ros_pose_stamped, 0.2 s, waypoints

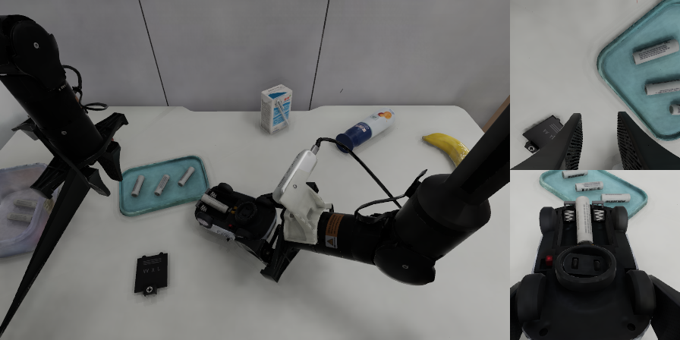R 243 -24 68, 45 75 -49, 87 -48 8, 80. L 295 221 109, -3 -8 -100, 93 -36 1, 26. Camera 3 -15 465, 66 -2 -75, -2 -100 1
right_pose: {position: {x: 0.2426, y: -0.0240, z: 0.0678}, orientation: {x: -0.732, y: -0.457, z: -0.452, w: 0.228}}
right_gripper: {position: 0.0797}
left_pose: {position: {x: 0.2951, y: 0.2206, z: 0.1095}, orientation: {x: 0.823, y: 0.567, z: -0.033, w: 0.026}}
left_gripper: {position: 0.0256}

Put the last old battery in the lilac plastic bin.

right_pose: {position: {x: 0.2426, y: -0.0240, z: 0.0678}, orientation: {x: -0.732, y: -0.456, z: -0.452, w: 0.228}}
right_gripper: {position: 0.0385}
left_pose: {position: {x: 0.2925, y: 0.1411, z: 0.1124}, orientation: {x: 0.839, y: 0.541, z: -0.043, w: 0.046}}
left_gripper: {position: 0.0264}
